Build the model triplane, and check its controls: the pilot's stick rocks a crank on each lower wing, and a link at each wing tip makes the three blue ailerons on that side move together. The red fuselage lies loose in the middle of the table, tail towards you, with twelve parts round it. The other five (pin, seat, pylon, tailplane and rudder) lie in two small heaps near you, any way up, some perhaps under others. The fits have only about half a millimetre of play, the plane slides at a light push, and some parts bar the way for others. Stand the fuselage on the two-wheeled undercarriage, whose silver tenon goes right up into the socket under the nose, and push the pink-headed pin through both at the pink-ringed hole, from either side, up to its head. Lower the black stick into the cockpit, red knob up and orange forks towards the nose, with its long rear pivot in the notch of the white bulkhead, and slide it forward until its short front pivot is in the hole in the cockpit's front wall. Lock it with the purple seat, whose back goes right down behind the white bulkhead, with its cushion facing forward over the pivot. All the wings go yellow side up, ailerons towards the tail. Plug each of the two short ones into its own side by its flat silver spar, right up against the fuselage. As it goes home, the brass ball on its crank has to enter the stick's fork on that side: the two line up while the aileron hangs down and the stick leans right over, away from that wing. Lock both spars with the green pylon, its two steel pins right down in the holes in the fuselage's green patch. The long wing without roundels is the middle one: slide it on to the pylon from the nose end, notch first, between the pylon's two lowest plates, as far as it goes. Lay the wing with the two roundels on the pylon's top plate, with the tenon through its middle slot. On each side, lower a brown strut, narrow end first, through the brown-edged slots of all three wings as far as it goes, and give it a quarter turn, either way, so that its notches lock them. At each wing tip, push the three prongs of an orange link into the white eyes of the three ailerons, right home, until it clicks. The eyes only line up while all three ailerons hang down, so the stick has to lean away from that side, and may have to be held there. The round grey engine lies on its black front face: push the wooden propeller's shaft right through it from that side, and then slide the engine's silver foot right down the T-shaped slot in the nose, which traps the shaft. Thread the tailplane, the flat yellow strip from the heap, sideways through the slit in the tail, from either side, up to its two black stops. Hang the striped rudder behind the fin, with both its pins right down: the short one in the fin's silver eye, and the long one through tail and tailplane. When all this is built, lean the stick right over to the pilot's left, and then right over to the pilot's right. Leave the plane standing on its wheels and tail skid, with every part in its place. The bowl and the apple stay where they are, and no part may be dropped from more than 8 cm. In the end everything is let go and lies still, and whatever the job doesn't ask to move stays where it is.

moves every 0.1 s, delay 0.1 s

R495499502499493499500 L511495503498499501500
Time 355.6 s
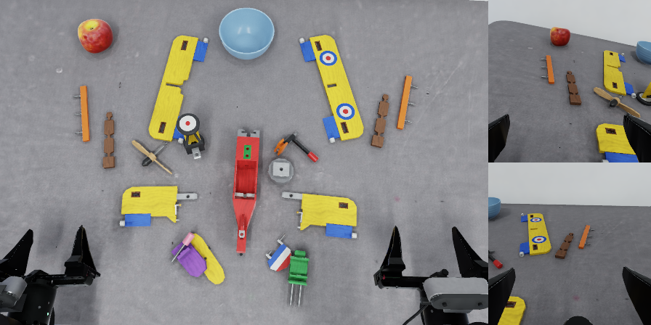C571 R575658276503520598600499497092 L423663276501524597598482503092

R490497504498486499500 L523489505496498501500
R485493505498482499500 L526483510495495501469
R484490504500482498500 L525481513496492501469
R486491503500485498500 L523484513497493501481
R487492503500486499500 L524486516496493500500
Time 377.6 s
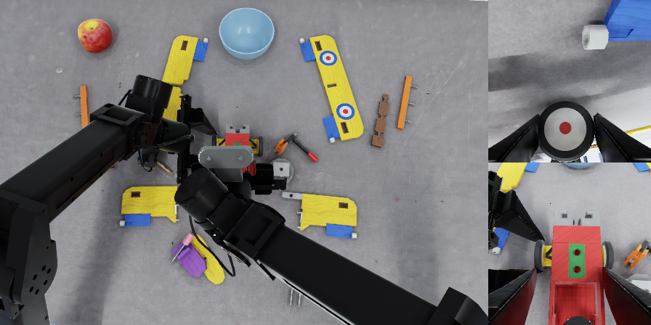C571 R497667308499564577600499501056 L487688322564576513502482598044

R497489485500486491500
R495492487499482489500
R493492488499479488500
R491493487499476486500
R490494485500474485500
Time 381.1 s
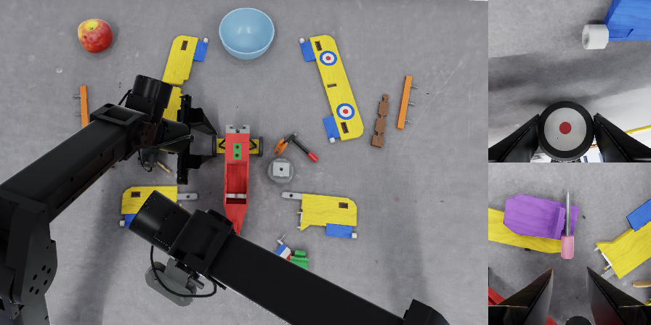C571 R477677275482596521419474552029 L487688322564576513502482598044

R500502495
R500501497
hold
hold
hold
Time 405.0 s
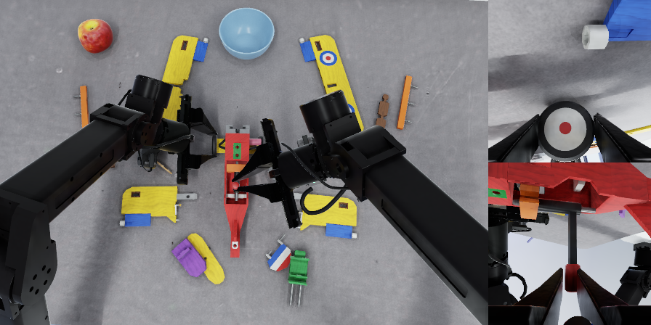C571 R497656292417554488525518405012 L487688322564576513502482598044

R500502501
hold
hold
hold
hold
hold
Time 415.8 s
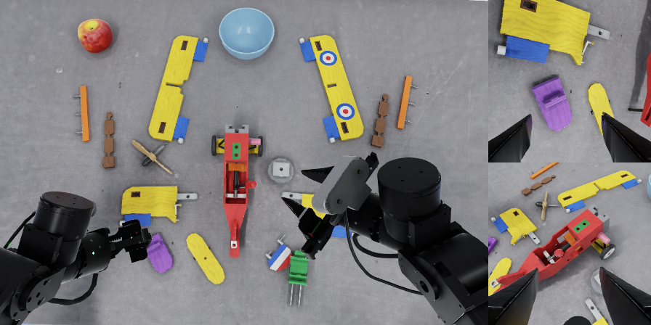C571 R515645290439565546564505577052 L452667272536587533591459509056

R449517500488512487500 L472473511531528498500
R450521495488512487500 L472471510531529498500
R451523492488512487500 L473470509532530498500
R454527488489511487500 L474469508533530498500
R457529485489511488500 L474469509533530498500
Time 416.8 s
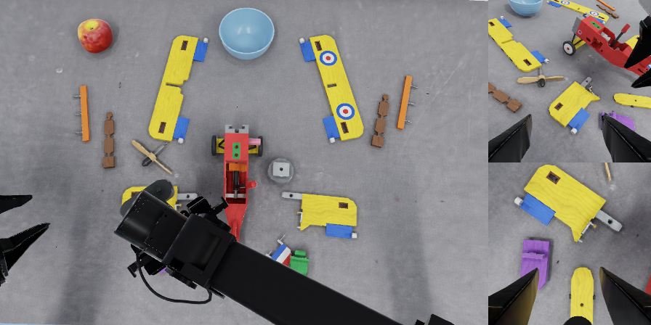C571 R468671273477594526581504558052 L422645280574546550559492420056

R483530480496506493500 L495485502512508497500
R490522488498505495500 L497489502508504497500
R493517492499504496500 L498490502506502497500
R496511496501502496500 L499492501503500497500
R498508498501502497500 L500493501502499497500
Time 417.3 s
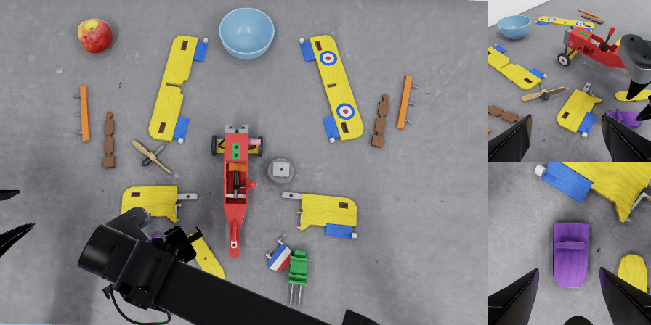C571 R462681265485597520585502553052 L420643280578541547551501414056

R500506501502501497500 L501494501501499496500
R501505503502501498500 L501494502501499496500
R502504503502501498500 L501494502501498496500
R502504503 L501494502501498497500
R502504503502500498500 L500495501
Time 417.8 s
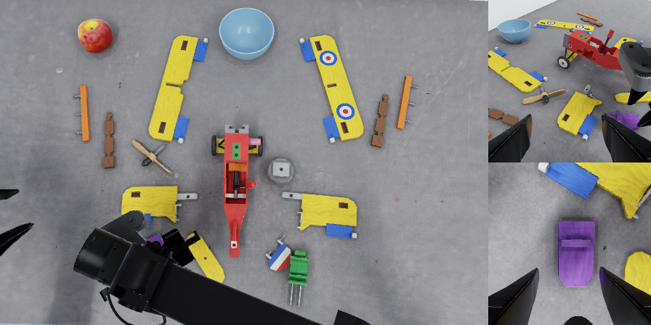C571 R462681265485597520585502552052 L421642281579539548551502414056

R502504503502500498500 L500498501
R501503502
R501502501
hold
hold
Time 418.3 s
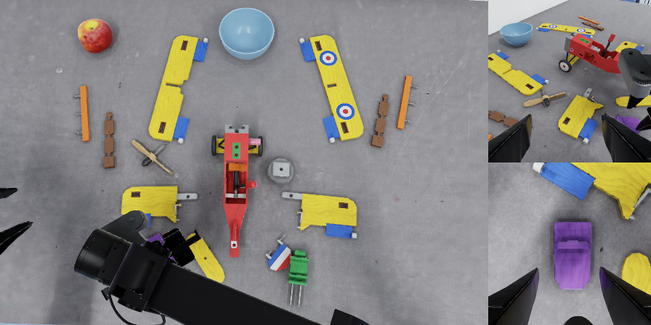C571 R462682266487597522585500552052 L421641281579538549552501415056

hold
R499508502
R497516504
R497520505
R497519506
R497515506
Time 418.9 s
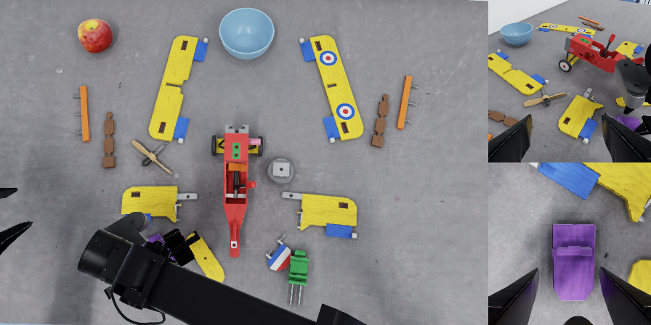C571 R461688267487597522585499553052 L420641281579538549552501415056

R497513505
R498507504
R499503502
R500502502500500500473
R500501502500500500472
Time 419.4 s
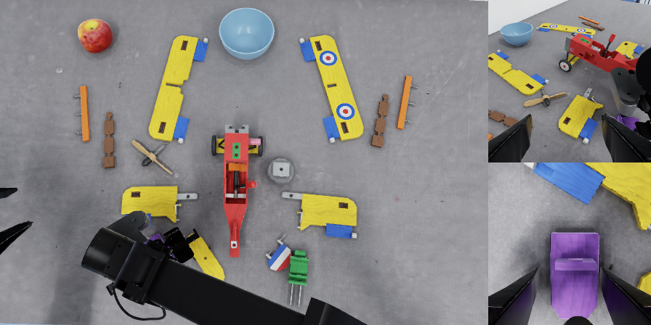C571 R461691268487597522585500553041 L420641281579538549552501415056

R501502502500501500484
R501502501500501500489
R500501501500501500489
R500501501500501500489
R501493501
R501484500
R501471500
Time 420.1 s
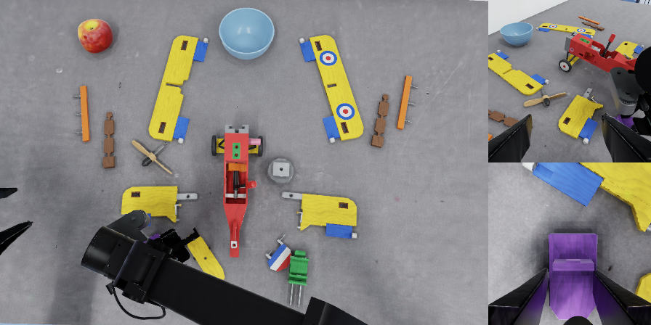C571 R461690268488597522585499552037 L420641281579538549552501415056

R500462499
R500471499
R501485498
R501495497
R500496498
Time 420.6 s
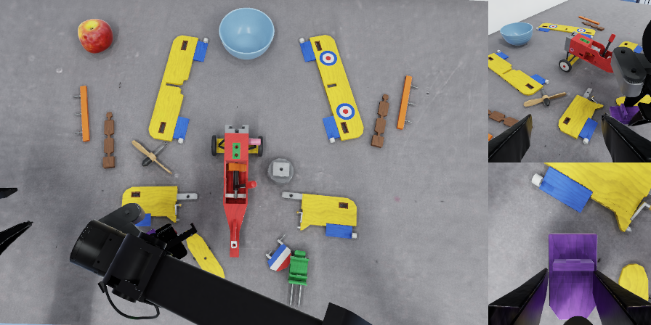C571 R461682268488597522585499552037 L420641281579538549552501415056

R499496498
R499496498
R499496498
R499496499
R500497500
hold
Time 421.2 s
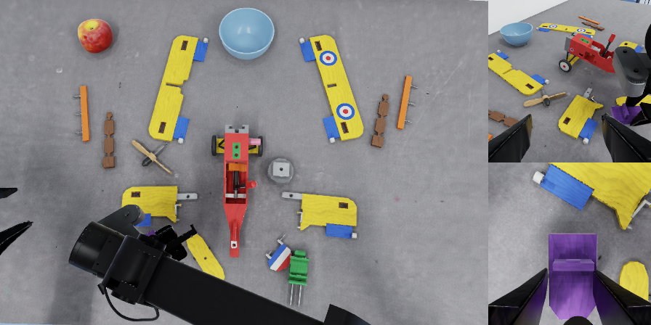C571 R461681268488597522585499552037 L420641281579538549552501415056

hold
hold
hold
R506489501496504501490 L509500498489502499500
R512478501492508503490 L517501497478504498500
R518466502487513505490 L524502495468505500500
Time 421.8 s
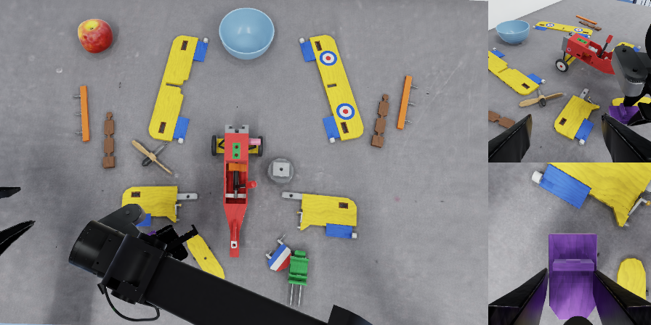C571 R463677268487597519587502549037 L424641281581542542549492413056

R522462502484515506490 L527504493463503502500
R529462501480519507490 L529504493460500505500
R533463500477521508490 L529504493459497508500
R535466500474523509490 L530504493461492512467
R536470501473524509490 L530505493462488515467
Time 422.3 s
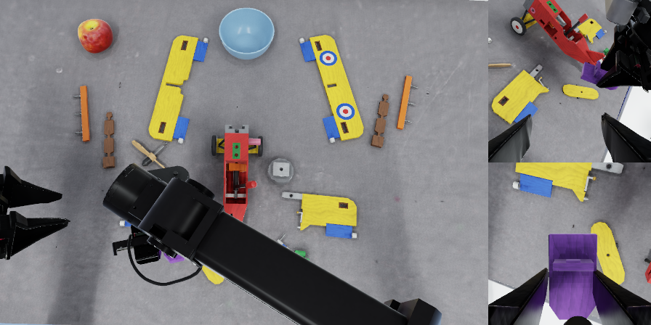C571 R476658271476597496596524514037 L439642278577563508551448432044

R536476500472525509490 L531504495467483519480
R536481499472525509490 L532504497470480521500
R534486500472525510490 L533503498475474521500
R533489501473524510490 L534504499479470521500
R532497502473524511490 L536503501485466519500
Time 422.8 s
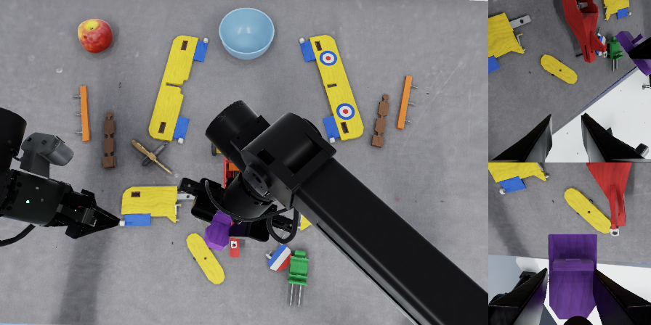C571 R494649273455585472586533462037 L457643275555583493581445478025

R532503502473524511490 L537502502489462516500
R524508502479520510490 L537501504493459510500
R517509502484515508490 L537501505495457506500
R509506501489510507490 L539501505497462502500
R507504501492508506490 L542501505499468499500
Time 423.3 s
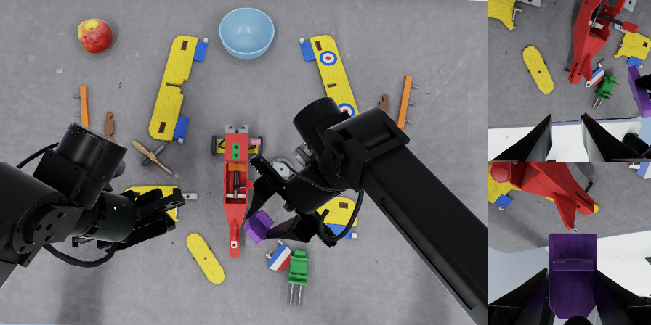C571 R507654274436569465566524429037 L477643272543590506584458533025

R504501500495505504490 L547500505501479499500
R502499500496503503490 L552500505502487499500
R500498499497501503490 L546500506503493500500
R499498499498501503490 L538498506504495500500
R499498498 L525498506504496500500
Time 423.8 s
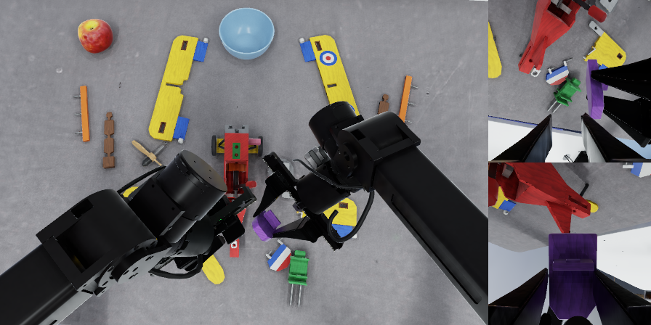C571 R508655275433565465561523425037 L500644270542590511577458548025

R499498499 L518498506504497500500
R499497499 L511498507504498501500
R499498499 L508498507504498501500
L503498507504498500500
L500499507504498500500
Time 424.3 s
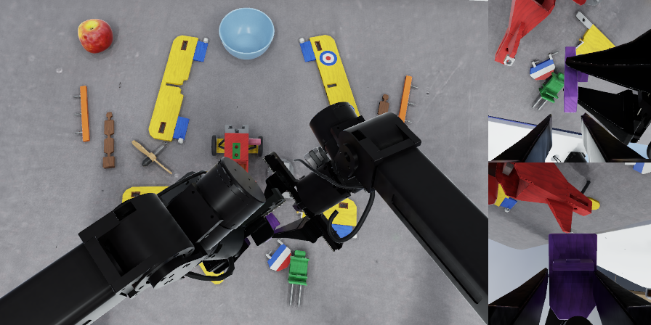C571 R508654274432564465561524424037 L506644270542590512576458549025

L500499508504499500500
L499500508503499501500
L499500507503499501500
L499499507503499501500
L499498506503499500500
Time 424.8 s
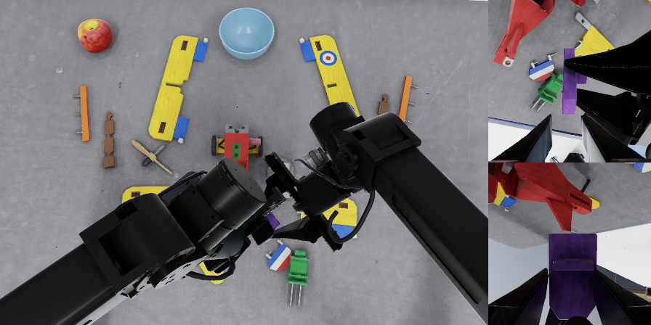C571 R508654274431564465561524424037 L505644271542590513576457549025

L500499504
L500500502
hold
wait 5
L502505501
L504510503500500501500
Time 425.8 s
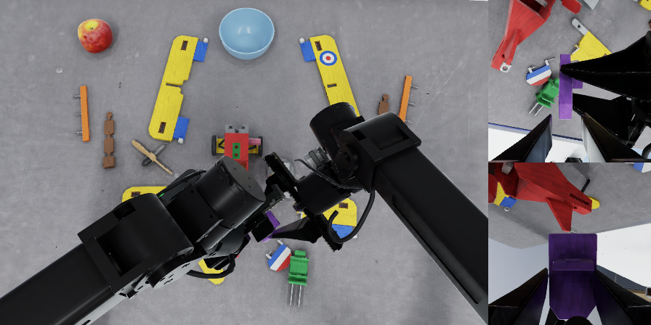C571 R508654274431564465561524424037 L506644272542589515575456549025

L504509502
L504507501
L504506501501501500500
L504507501
L503506501
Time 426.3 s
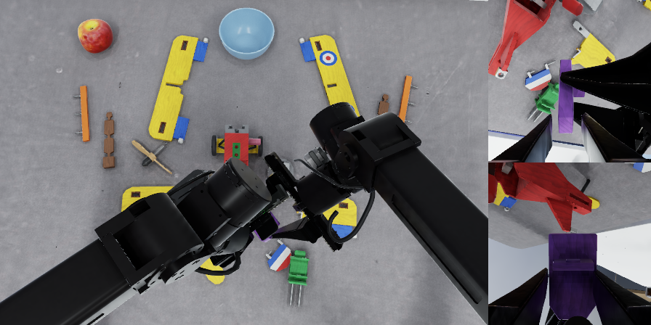C571 R508654274431564465561524424037 L507648273541590515576457548025

L504505500
L504505500
L504506500
L503504500
L502501500
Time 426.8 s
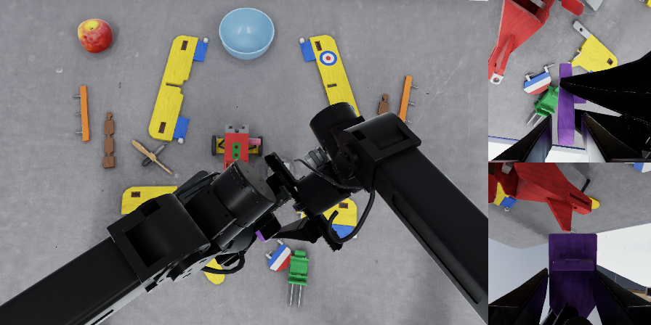C571 R508654274431564465561524424037 L508651273541590515576457548025

L501500499500500501476
L501500499500500501476
L500499499500500500489
L500499499500500500489
L500500499500500500489
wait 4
R500500500500500500514
